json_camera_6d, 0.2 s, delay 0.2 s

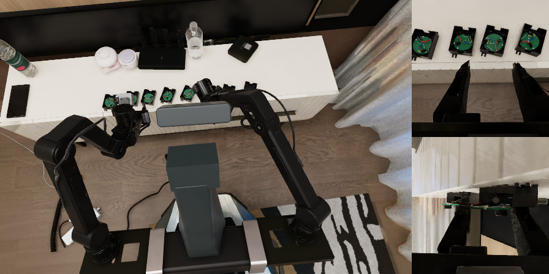R 105 -172 991, 53 -31 79, -72 -66 22, 42. L -260 -112 888, -7 -61 79, 100 -9 2, 50. Camera 1073, -1 -30 -95
{"right": {"position": [0.105, -0.172, 0.991], "rotation": [-0.457, 0.682, 0.571, -0.717, -0.663, 0.217], "gripper": 0.042}, "left": {"position": [-0.260, -0.112, 0.888], "rotation": [-0.057, -0.790, -0.611, 0.996, -0.085, 0.017], "gripper": 0.050}}

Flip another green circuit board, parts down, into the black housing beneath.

{"right": {"position": [0.105, -0.177, 0.975], "rotation": [-0.459, 0.679, 0.573, -0.716, -0.664, 0.214], "gripper": 0.035}, "left": {"position": [-0.260, -0.112, 0.888], "rotation": [-0.057, -0.790, -0.611, 0.996, -0.084, 0.016], "gripper": 0.049}}
